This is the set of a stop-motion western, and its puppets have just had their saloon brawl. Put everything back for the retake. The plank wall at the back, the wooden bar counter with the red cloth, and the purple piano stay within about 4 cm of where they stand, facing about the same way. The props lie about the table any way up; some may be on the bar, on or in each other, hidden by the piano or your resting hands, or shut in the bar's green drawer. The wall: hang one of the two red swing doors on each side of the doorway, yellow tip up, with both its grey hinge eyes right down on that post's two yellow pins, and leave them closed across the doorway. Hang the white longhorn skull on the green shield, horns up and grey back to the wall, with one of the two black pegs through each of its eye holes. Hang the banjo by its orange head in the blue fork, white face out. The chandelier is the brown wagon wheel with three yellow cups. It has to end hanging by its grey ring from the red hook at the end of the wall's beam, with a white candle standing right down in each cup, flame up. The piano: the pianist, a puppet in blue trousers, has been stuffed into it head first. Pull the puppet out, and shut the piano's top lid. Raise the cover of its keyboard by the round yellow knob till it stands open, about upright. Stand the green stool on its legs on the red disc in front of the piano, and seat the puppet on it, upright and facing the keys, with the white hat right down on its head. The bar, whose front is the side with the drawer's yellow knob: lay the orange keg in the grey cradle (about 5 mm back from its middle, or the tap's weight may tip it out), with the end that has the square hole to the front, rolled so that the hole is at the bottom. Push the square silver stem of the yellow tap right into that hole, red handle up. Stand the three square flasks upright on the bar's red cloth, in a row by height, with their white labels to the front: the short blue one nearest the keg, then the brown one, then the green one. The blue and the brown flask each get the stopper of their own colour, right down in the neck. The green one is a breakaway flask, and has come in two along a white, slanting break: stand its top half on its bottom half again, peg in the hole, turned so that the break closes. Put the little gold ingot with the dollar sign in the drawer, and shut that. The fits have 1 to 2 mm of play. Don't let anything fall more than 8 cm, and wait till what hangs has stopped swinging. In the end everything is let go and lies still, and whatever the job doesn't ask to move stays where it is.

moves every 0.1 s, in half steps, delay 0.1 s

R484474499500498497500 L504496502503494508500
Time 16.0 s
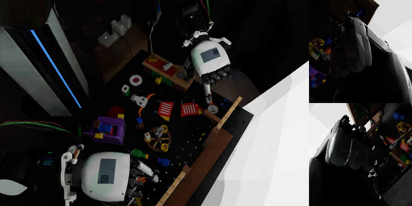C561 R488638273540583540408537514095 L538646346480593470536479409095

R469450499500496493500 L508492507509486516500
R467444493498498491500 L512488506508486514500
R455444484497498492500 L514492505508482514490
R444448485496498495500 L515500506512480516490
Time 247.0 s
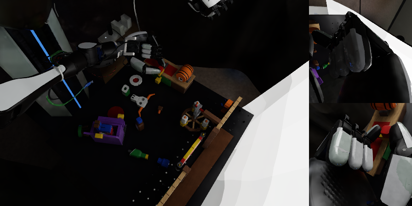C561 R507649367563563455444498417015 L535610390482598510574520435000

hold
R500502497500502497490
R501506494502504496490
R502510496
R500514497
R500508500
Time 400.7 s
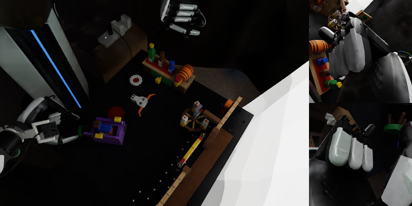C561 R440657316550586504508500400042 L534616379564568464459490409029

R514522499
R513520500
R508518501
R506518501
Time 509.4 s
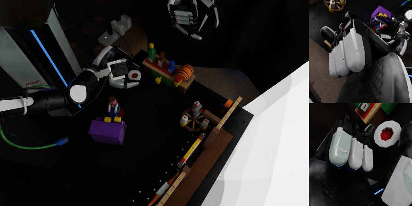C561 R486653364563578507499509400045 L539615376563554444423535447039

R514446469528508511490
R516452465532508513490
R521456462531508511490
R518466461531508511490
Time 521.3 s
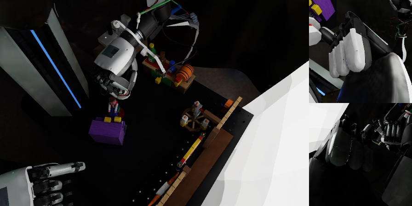C561 R457611273530548583412547504052 L477631333483598495430485430025

R463538478491500522500 L464516502515510496490
R474526482494500515500 L469508499510510497490
R486510488496502508500 L474512499508508497490
R495502494 L479516498508506497490
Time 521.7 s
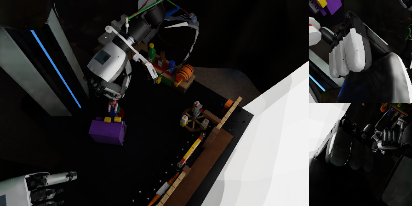C561 R452616270524554581407538502052 L473634334486599504427492432025

L481518502509504498490
L483516500507504500490
L487516500506504498490
L490516500506504498490
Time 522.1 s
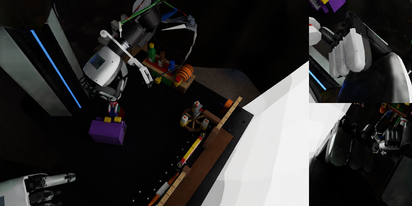C561 R452617270524555580407537502052 L470636335487599509425496434025

L490514500506502498490
L490514500506502498490
L492510499
L494506499
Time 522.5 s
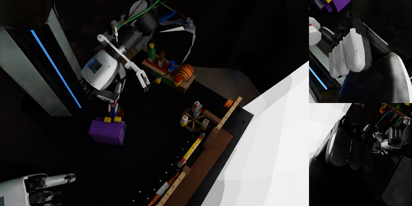C561 R452617270524555580407537502052 L468639335489598513424500436025

hold
hold
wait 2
L498506497
L498510494500496500490
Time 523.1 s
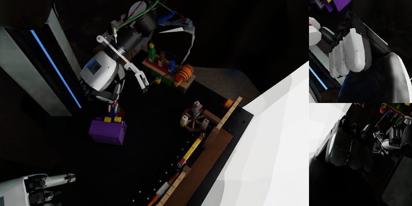C561 R452616270524555580407537502052 L468640335489598513424500435025

L497514492
L496512495500496500490
L499506498
hold
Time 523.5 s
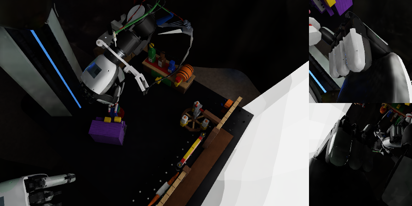C561 R452616270524555580407537502052 L468642334488598513425500433025

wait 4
L501500502
L502502506501500502490
L504502505
L502502503
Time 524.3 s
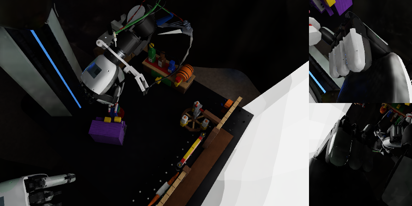C561 R452616270524555580407537502052 L468642335488598514425500434025

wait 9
L499500498
hold
L499504498
L499506496
L499510498499500498490
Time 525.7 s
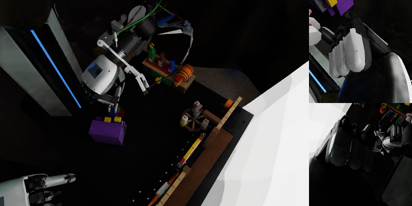C561 R452616270524555580407537502052 L469642335488598514425500433025

L498510497
L494510499499502498490
L494510499
L494506499
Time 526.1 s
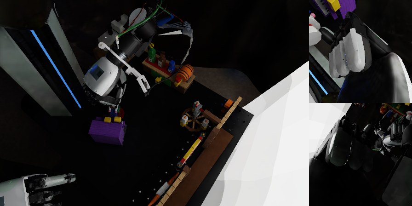C561 R452616270524555580407537502052 L469644334489599513426500433025

L494502499
L496502498
L496502498
L494500499
L496500498
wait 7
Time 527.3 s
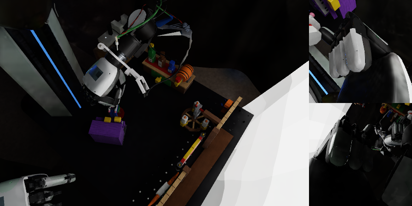C561 R452616270524555580407537502052 L468645334489599513425500434025

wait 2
L500500500500502500520
L500500500500502500520
L500500500500500500516
L501500502500500500509
L500500503500500500507
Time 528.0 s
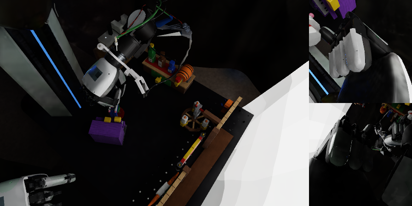C561 R452616270524555580407537502052 L468645334489599513425500434033

L500500503500500500505
L500500503501500502505
L498498501
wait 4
L501478502
L501458502
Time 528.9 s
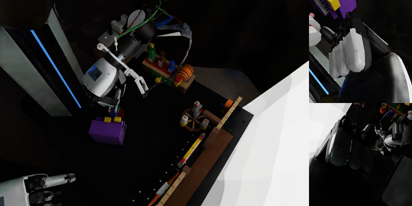C561 R452616270524555580407537502052 L468645335489598514425501434035

L519436508496494501500
L538424521493488500500
L557438535492480499500
L567454542490474500500
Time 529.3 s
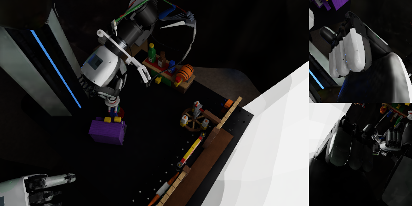C561 R452616270524555580407537502052 L471634337488598512427499431035

L569466548491474502500
L570472553494474502500
L569474555494474502500
L566476558494474502500
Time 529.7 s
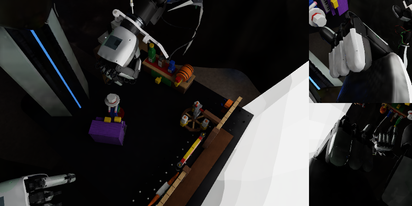C561 R452616270524555580407537502052 L482628344486599506438495421035

L566478558494474499500
L568478557494474499500
L568478557493474500500
L545486539496482501500
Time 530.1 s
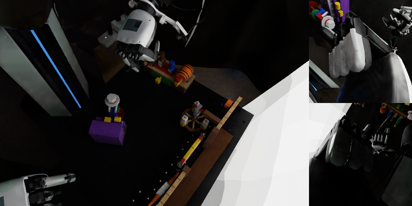C561 R452616270524555580407537502052 L495623355485599499452492412035

L545488539496480501500
L550484543494478502500
L561482551494476502500
L545488539496482501500
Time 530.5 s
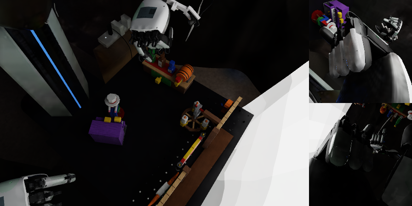C561 R452616270524555580407537502052 L501621360485599495461490408035

L547488539494482502500
L552486546494478502500
L563484553494474502500
L568486557491472502500
